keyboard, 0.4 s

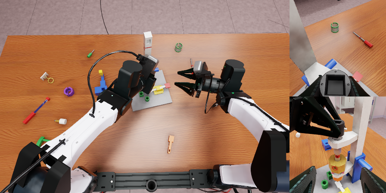R 136 580 309, -94 16 30, 30 2 95, 48. L 26 581 339, 49 50 72, 83 1 -56, 28. Camera 795, 1 93 38, 100 -1 0

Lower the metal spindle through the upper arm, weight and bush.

R> d5 f15 w14 k3 e5 l2 L> r3 s1 l1 x28
